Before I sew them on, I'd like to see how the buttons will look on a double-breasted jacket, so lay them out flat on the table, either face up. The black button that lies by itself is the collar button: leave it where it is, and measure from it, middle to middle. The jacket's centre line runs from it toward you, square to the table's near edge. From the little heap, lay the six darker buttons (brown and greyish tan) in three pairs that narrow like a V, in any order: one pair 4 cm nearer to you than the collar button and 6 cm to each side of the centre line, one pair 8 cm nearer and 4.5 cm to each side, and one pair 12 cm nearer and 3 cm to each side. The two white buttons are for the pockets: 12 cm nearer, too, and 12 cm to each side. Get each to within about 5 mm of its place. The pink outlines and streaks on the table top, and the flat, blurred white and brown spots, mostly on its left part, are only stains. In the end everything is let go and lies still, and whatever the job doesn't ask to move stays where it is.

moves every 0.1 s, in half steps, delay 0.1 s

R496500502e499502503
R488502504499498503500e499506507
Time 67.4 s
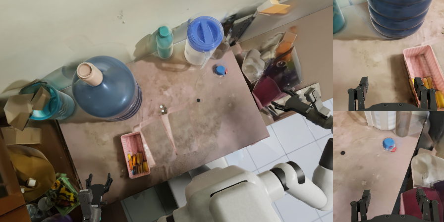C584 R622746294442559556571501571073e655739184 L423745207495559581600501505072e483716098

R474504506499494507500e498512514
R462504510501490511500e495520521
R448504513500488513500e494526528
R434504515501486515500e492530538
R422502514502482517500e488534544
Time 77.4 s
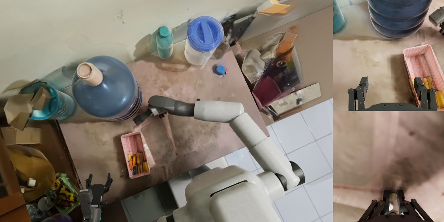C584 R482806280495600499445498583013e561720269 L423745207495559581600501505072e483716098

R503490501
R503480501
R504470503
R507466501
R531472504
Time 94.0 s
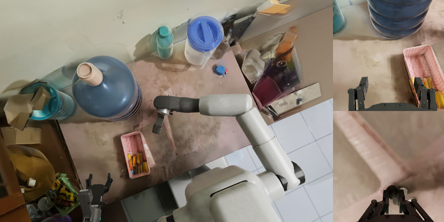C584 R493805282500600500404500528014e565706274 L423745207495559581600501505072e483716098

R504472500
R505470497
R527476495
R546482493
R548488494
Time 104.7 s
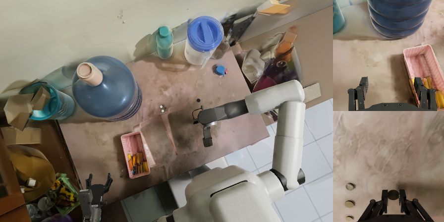C584 R541801268500600501403500477018e608697284 L423745207495559581600501505072e483716098

R518522491e502498499
R506528495e487500502
R500520500
R500516500
R501510497
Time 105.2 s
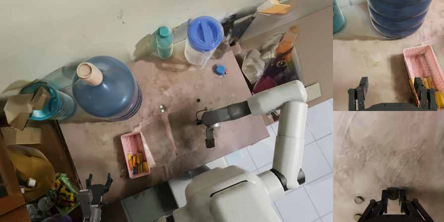C584 R544805266500600500402500481018e610697284 L423745207495559581600501505072e483716098

R501504497
R499500498500500500514
R499500498500500500509
R499500498500498500506
hold
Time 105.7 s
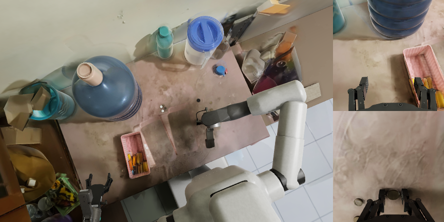C584 R544806266500600500402500481026e610697284 L423745207495559581600501505072e483716098

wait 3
R500486500
R500474500
R487456504500504500500
R475444508500506500500
R431458523501516502494
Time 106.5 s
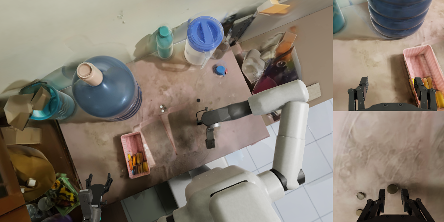C584 R544800266501600499402501482026e608695284 L423745207495559581600501505072e483716098

R396478534503524501494
R376486538503530501500e394500499
R371488538501532502500e390500490
R368486544504530503500
R369488543501532502500
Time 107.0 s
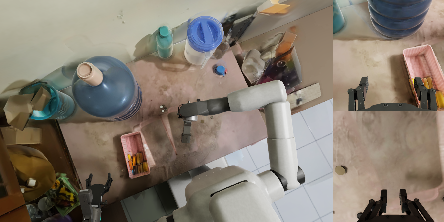C584 R517795273501600500400501504021e588694283 L423745207495559581600501505072e483716098

R379490536500530500500
R388490536500528500500
R417492526501522502500
R440494519501516502500e445506471
R473498509498508501500e471498483
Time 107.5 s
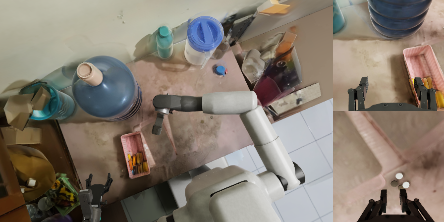C584 R491792281500600500403500526021e566699275 L423745207495559581600501505072e483716098

R492500506
R501500506
hold
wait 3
R499520503
R499542503
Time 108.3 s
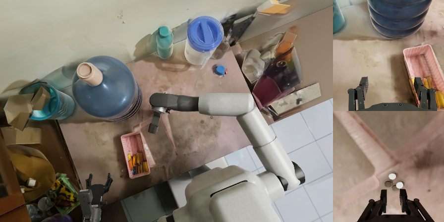C584 R488793282500600500404500528021e563700273 L423745207495559581600501505072e483716098

R503556496
R503556496
R501544497
R501532497
R501522497
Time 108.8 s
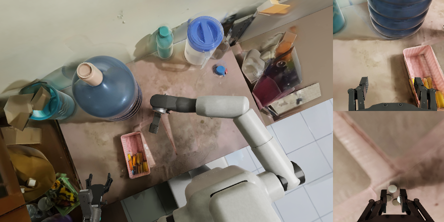C584 R488804282500600500404500528021e561706272 L423745207495559581600501505072e483716098

R501516497
R499510498500500500486
R499506498500500500486
R501504497500500500492
R501504497500500500495
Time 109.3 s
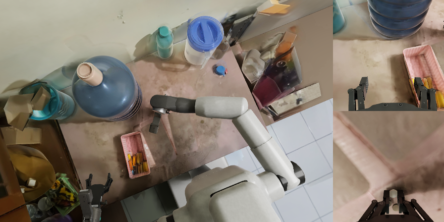C584 R488806282500600500404500529013e560708271 L423745207495559581600501505072e483716098

R501504497499500498495
R501504497499500498495
R501504497
R501504497
R501504497
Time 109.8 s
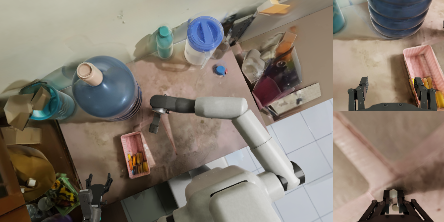C584 R488806283500600500404500529013e560708271 L423745207495559581600501505072e483716098

R503504496
R503504496
R503504496
R503492496
R503482496
R504472500
R506466504
R528472502
R547478501
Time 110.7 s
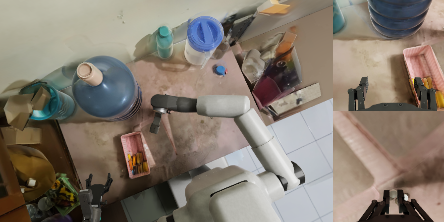C584 R491802282501600500404501528013e563705273 L423745207495559581600501505072e483716098

R550486502
R543492501
R524496499
R508496503
R499496503
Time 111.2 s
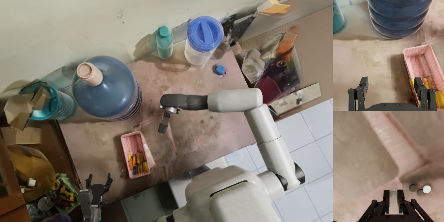C584 R500800282501600499404501528013e572701278 L423745207495559581600501505072e483716098

R497496504
R497496504
R497496504
hold
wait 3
R530500501500494500490
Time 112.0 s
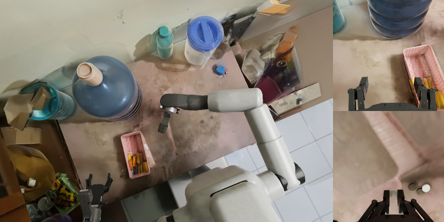C584 R500800282500600500404501528013e573700279 L423745207495559581600501505072e483716098

R560502499500490500490
R600504499500486500490
R619502496500480500490
R632502496499478498490
R632502492499480498490
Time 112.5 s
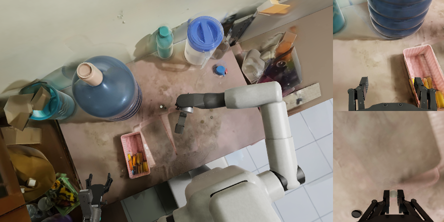C584 R520800283500600501401500517013e590695283 L423745207495559581600501505072e483716098

R635504493499480498490
R635504493497480499490
R635502493497480499490
R633502494499480498490
R628502492499482498490e631512457
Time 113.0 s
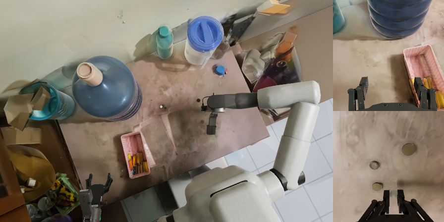C584 R554800283500600501400500498013e619689281 L423745207495559581600501505072e483716098

R623502492497482499490e635528443
R595508488496488502490
R569512490498492501490
R535522494
R513530496e514534493
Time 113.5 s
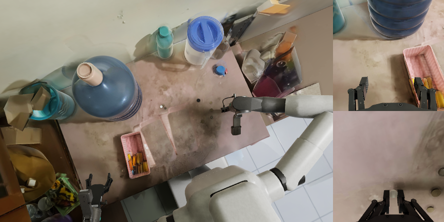C584 R577802283500600501401500485013e643693271 L423745207495559581600501505072e483716098

R506526495e509538496
R503518492
R500508496
R501504497
R501502497498500501514
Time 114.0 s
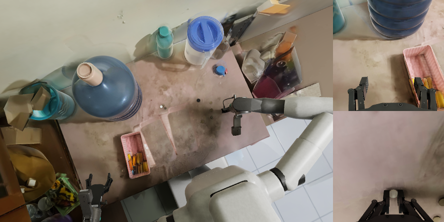C584 R578806282500600501401500485013e644697270 L423745207495559581600501505072e483716098

R501502497498500501509
R502500499499500498506
hold
Re505508497
Re506508495
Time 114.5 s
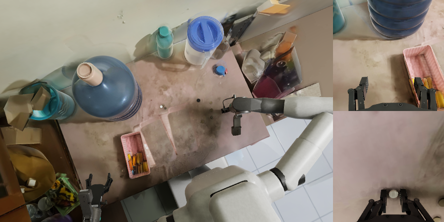C584 R578806282500600500401500485021e644697270 L423745207495559581600501505072e483716098

hold
R500486500
R500472500
R485456501501498502500
R472446503501496502500
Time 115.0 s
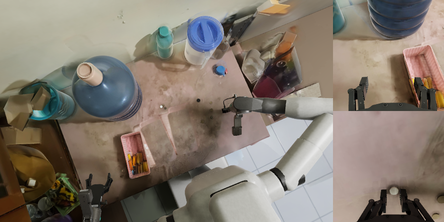C584 R578803282501600500401501485021e644697270 L423745207495559581600501505072e483716098

R428460507501488502500
R390480508501482502500
R370490509503482501500
R367492506500482500500
R365492507500480500500e366492540
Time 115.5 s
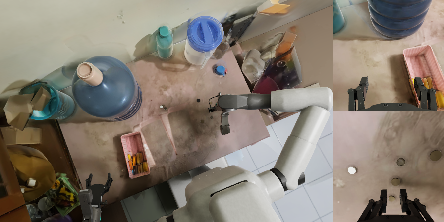C584 R556796283500600500403500474021e627694279 L423745207495559581600501505072e483716098

R363492508500480500500e365490525
R364490510501480502500
R363490508501482502500
R363492504500482500500
R361492505498482501500
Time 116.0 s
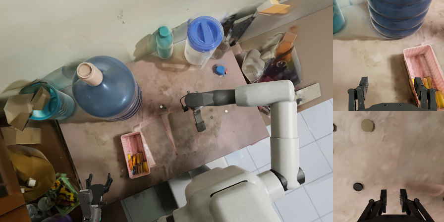C584 R522794285501600501410501457021e594694283 L423745207495559581600501505072e483716098

R372494504498484501500e382514470
R384494505499486503500e392516463
R415496505501490502500
R442500500500494500500
R471502496
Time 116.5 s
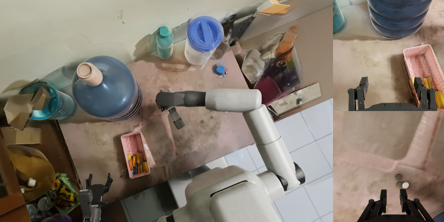C584 R495792287500600501416501445021e568697277 L423745207495559581600501505072e483716098

R490502494
R500502496
R501502493
R501502493
R499502494
R500502496
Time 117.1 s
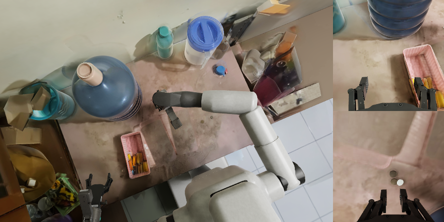C584 R493792286500600501417501445021e565698275 L423745207495559581600501505072e483716098

hold
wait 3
R500524500
R500546500
R501556497
R501552497
